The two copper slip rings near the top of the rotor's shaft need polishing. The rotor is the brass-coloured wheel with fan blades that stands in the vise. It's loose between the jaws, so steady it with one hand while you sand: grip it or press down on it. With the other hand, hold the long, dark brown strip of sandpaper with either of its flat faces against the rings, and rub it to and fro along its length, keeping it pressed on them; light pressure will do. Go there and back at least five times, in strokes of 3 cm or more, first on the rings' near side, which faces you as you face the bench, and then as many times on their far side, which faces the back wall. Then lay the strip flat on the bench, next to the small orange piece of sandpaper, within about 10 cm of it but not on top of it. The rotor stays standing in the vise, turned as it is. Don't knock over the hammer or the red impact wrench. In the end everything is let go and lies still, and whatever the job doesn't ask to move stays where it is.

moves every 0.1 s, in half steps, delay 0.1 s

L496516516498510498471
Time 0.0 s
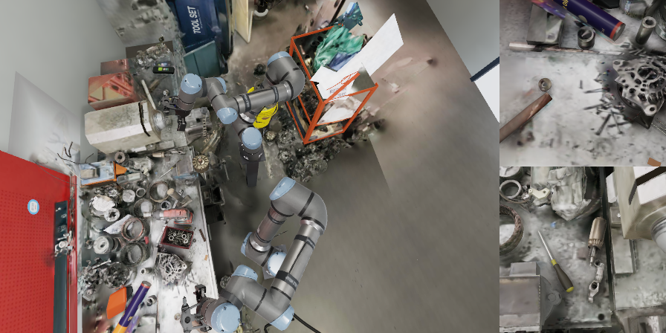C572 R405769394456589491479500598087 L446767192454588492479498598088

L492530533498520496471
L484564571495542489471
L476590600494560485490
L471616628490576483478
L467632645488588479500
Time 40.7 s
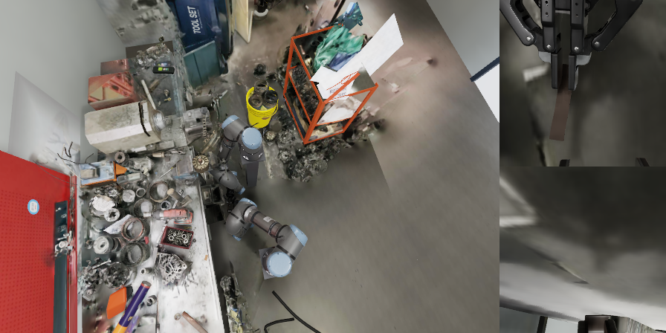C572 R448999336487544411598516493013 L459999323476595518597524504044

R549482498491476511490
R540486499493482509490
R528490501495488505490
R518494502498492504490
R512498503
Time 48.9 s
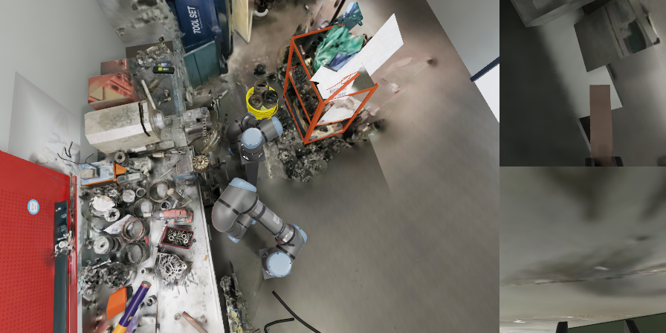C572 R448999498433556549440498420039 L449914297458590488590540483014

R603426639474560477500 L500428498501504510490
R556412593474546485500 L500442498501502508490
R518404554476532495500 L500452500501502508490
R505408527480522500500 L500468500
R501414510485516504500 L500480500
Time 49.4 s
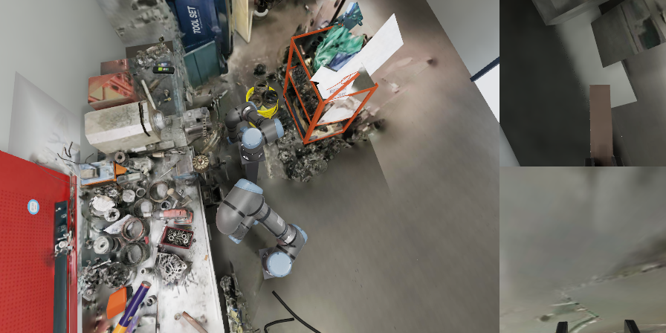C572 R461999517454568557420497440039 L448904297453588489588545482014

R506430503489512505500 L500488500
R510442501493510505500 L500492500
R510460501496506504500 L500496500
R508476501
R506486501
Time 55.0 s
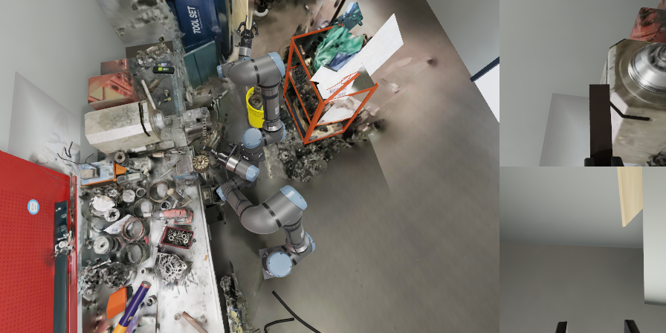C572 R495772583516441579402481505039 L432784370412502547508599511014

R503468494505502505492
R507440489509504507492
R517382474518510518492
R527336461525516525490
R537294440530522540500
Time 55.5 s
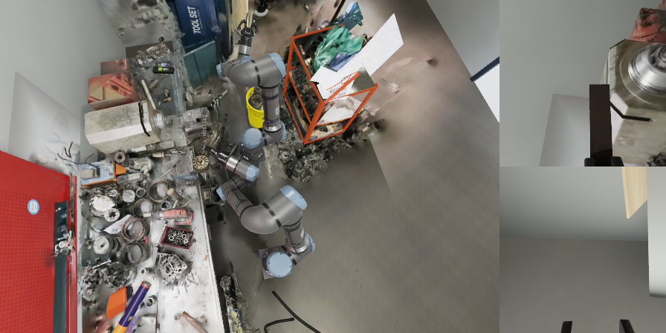C572 R496765582519439577403477506032 L431784370412502547508599511014

R543270420530526550500
R534314413513530560500
R525366410498534566500
R502448414474532567500
R483514420456530567500
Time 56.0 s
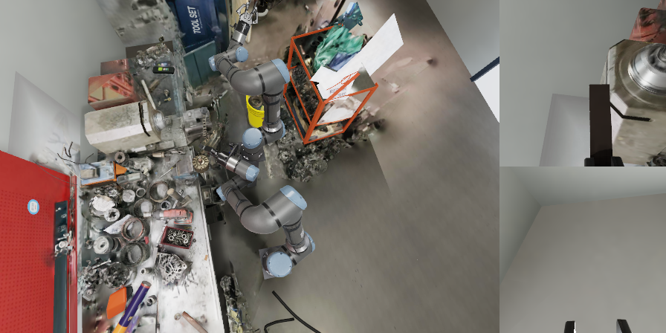C572 R501737571545440565414452516030 L431784371412502547508599511014

R461570419440522564500
R443606415431518560500
R423634404421510557500
R406650394415504555500
R389662378409496552500
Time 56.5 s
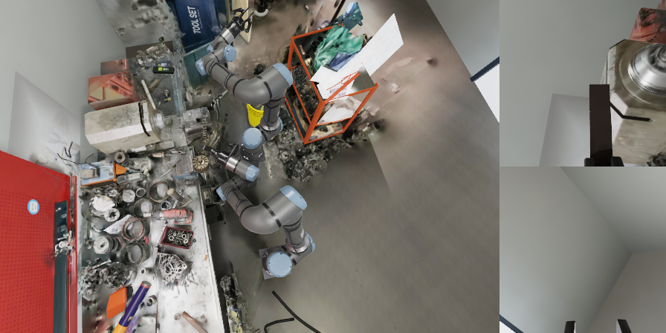C572 R495746558568479570436436543030 L431784371412502547508599511014

R375666365406490549500
R363666347404484545500
R354664332402480543500
R348654315403474539500
R346646301403470537500
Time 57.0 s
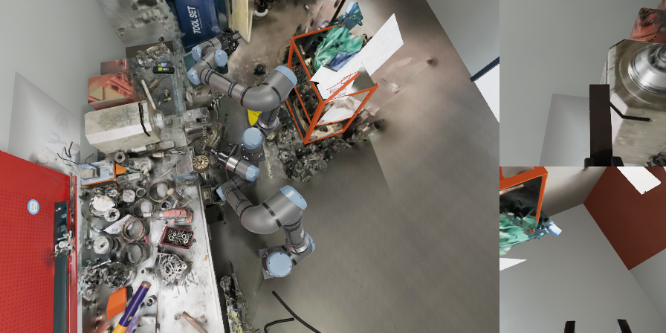C572 R477770538564531571449448569030 L431784371412502547508599511014

R346630285403464535500
R349618273406460533500
R355600262406456531500
R360588252408454530500
R371570241410452528500
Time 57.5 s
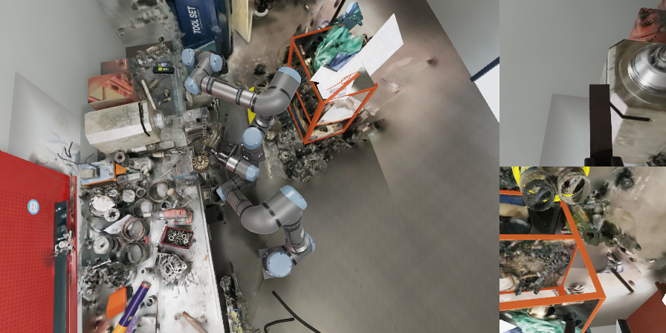C572 R454789507542573554443476578030 L431784370412502547508599511014

R378554234410450528500
R393536226412446526500
R404520219412446526500
R418502215414444526500
R431486212414442526500
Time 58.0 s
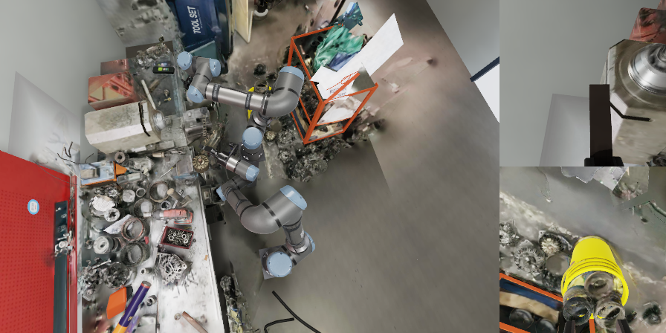C572 R436797467519596521425500566030 L432784370412502547508599511014

R449468212416442527500
R465454214417440525500
R481440228421442525500
R496430242423444523500
R508426271431450520500
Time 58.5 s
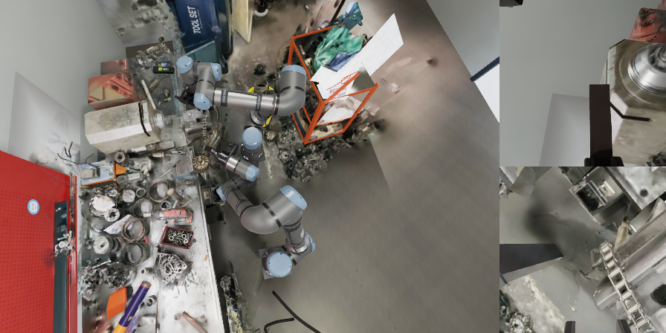C572 R428793424505598482408512538030 L432784370412502547508599511014

R518424295435454519500
R522430329446460516500
R525436358454466513500
R523444386463472510500
R523450404469476508500
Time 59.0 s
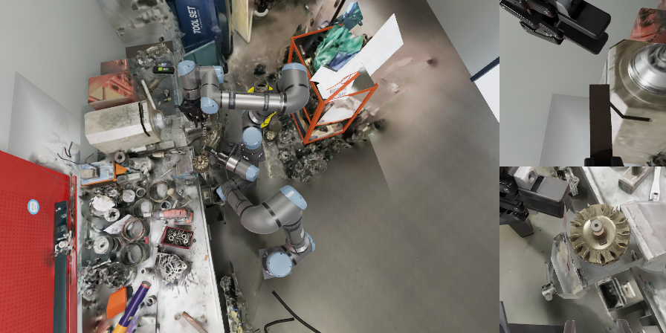C572 R430782395504588453401511512030 L432784370412502547508599511014

R518464434477484505500
R511476457485490504500
R507488477492494503500
R503494488
R501498494
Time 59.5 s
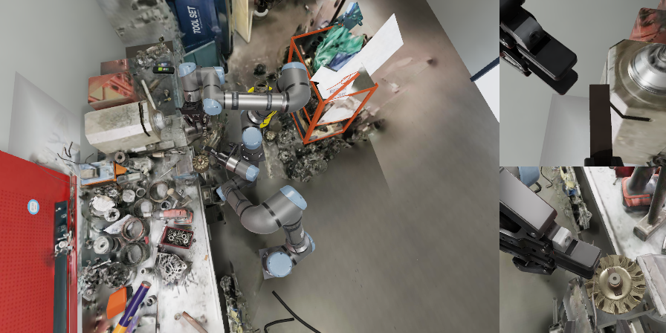C572 R433777385505583444400508503030 L432784370412502547508599511014

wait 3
R501510494
R501520488
R500536480
R501548472
R501548474
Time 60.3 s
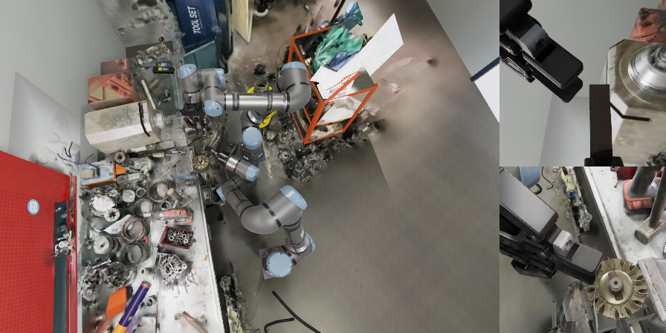C572 R433779384505582443400508502030 L432784370412502547508599511014

R501544476
R502532484
R501520490
R501510494
R500506498
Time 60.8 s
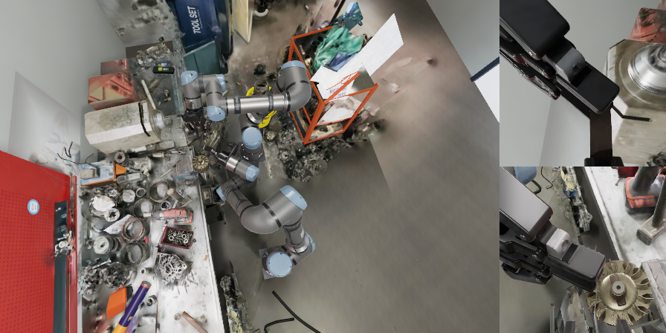C572 R433784381505582443400508502030 L432784370412502547508599511014

hold
hold
R500500500500500498470
R500500500500500498470
R500500500500500498470
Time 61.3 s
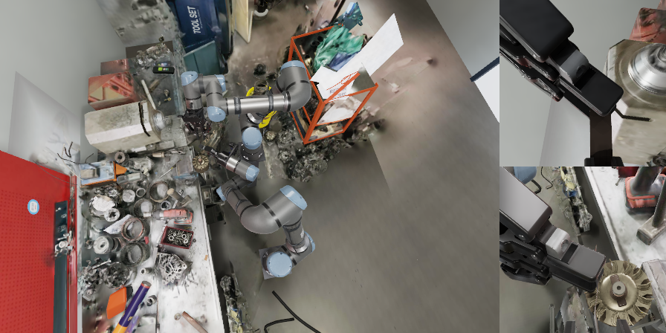C572 R433785380505582443400508502029 L432784370412502547508599511014

hold
R500498500500500500482
hold
hold
hold
L500500500500500500523
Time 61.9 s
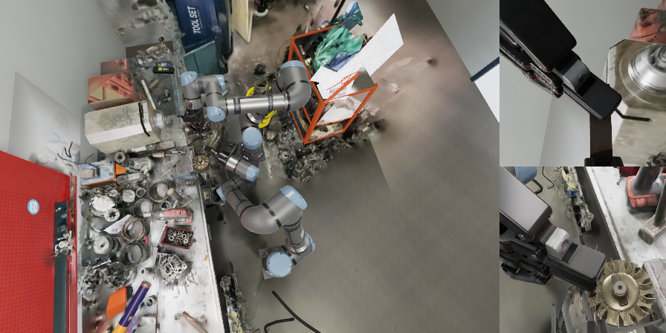C572 R433785380506582443400509502002 L432784370412502548508599511014

L500500500500500500523
L514500487500500500523
L525500477500500500523
L539510458500502484520
L549516443499504470500
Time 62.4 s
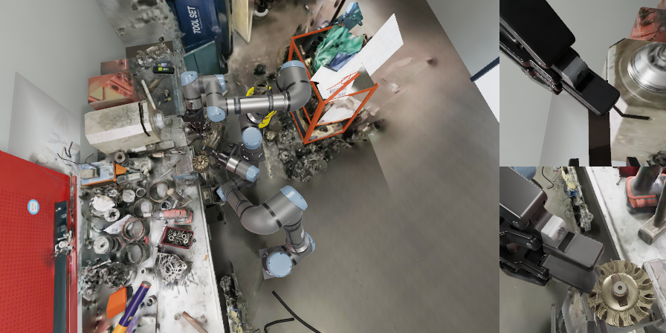C572 R433785380506582443400508502002 L432784369412502547508599511035

L536530448500508446500
L517540456498510427500
L498548470498512413500
L484552480497512403500
R498518500494500501497 L478554485498512399500
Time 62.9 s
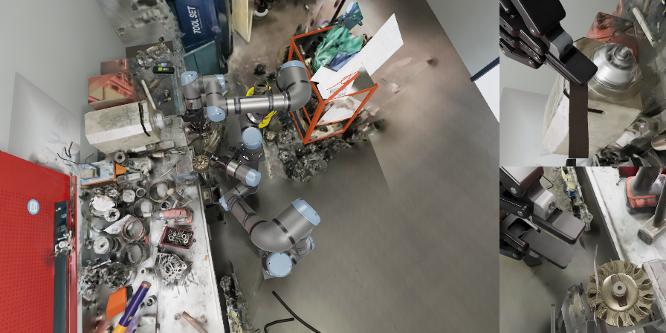C572 R433785380506582443400508502002 L436788363418527551536593509037

R496534500489502505497 L473554489498512397500
R494576499475502511497 L473548491500512397500
R492612499462502516497 L473546493500512397500
R492644497456502519497 L473544493500512397500
R493666495451504521497 L472542495500512397500
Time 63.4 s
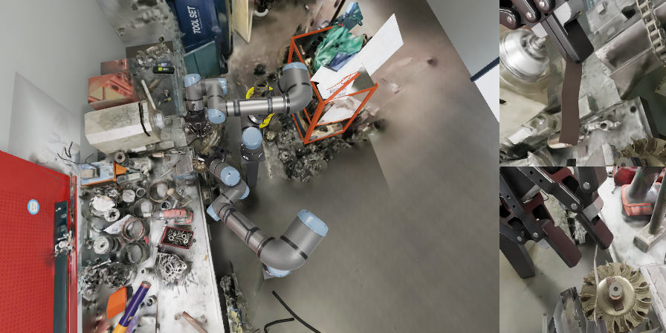C572 R432792380502577436400505502002 L431797362447564555578562503037

R495664493460504517497 L474538495499512405500
R499654494470502513497 L474534495498512413500
R503622494481502508497 L480526496500510430500
R505594495489500505497 L482520496501508444500
R504560496494500503497 L488514499500504462500
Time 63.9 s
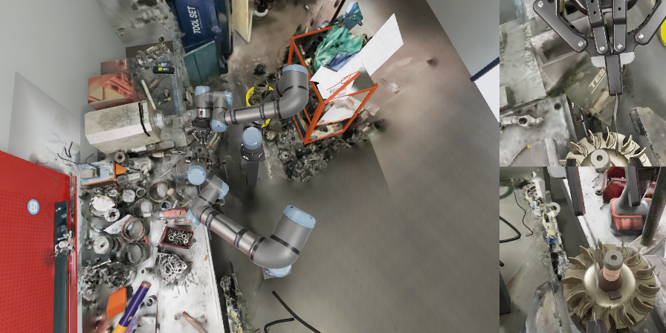C572 R431815379496563423400497503002 L428803361485581556598520497037

R504536496 L492508499501502476500
R502520498 L496504502499500488500
R502510498 L498502502501500494500
R502506500
R502504500
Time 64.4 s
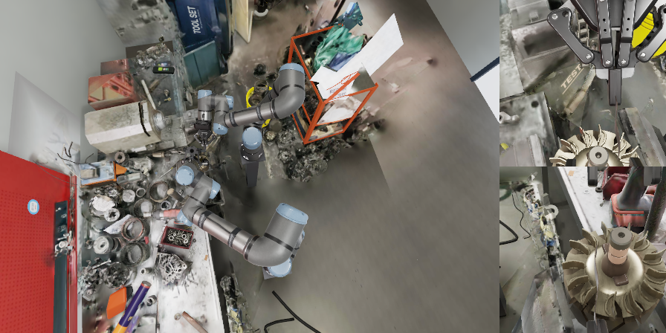C572 R431820379495562422400495503002 L427804361496583556600507496037

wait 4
R498502496 L500506504
R495500491 L499510508
R491498489 L498522516
R491498487 L499532526
R493498489 L501538530
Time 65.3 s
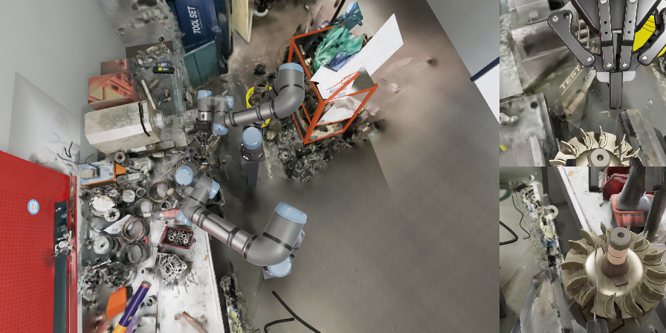C572 R431821378495562421400495503002 L426805362497582557600506496037

R495498491 L500540532
R496498496 L501536526
L499530522
L500522514
L501514508
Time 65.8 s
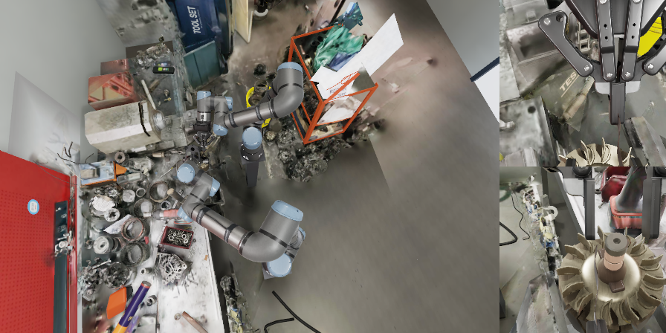C572 R430820377495562421400496503002 L426810366497582557600507496037

L502508504
L502504502
L502502502
hold
L502502500500500500464
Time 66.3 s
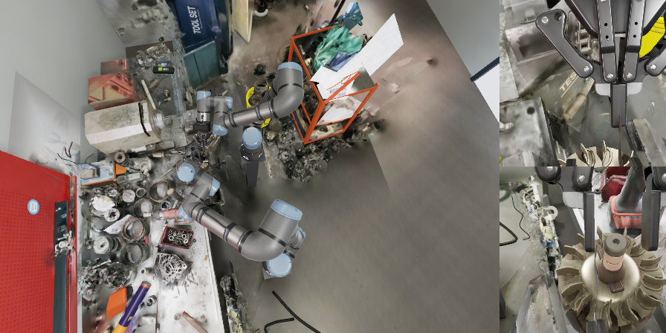C572 R430820377495562421400496503002 L426811367497582557600507496037

L502502500500500500464
R498502500500504498497 L502502500500500500464
R494500501500508498497
R492500501500512498497 L502502500500500500473
R490502503500514498497 L502500498500500500483
